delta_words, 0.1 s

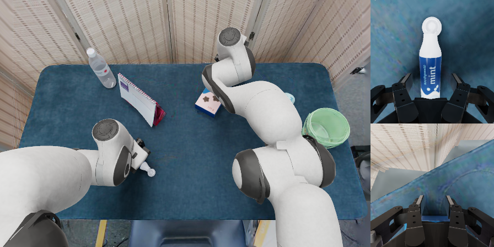R 192 849 629, 18 93 32, 87 -1 -49, 36. L -218 872 208, 0 100 -1, -58 0 -81, 64. Camera 896, -1 92 38, 100 2 0

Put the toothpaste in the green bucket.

R left 2 down 14 away 1 tipaway 0 open 1 L down 1 away 2 tipaway 0 close 41
